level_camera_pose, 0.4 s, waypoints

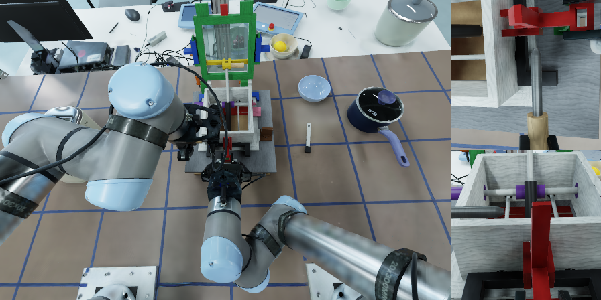R -28 579 236, 1 49 87, 100 1 -2, 25. L -122 509 263, 1 97 26, -2 26 -97, 13. Camera 795, -5 91 41, 100 6 0
R493645309501549587600501498025 L470627316501597526498526403013

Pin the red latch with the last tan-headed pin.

R493646309501549587600501498000 L470627316501597526498526403000
